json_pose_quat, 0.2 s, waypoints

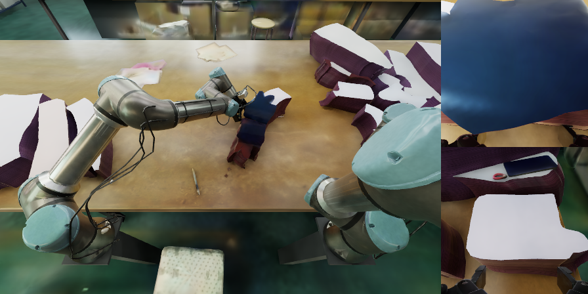R 262 -701 147, -2 -58 -82, -100 4 0, 87. L 623 -153 13, -24 -55 -80, -92 40 0, 88. Camera -112 -2 762, 58 0 -81, 0 -100 0
{"right": {"position": [0.262, -0.701, 0.147], "rotation": [0.217, 0.660, -0.688, 0.211], "gripper": 0.087}, "left": {"position": [0.623, -0.153, 0.013], "rotation": [0.265, 0.520, -0.794, 0.172], "gripper": 0.088}}

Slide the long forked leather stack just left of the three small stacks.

{"right": {"position": [0.263, -0.701, 0.147]}, "left": {"position": [0.599, -0.164, 0.015], "rotation": [0.267, 0.511, -0.800, 0.169], "gripper": 0.087}}
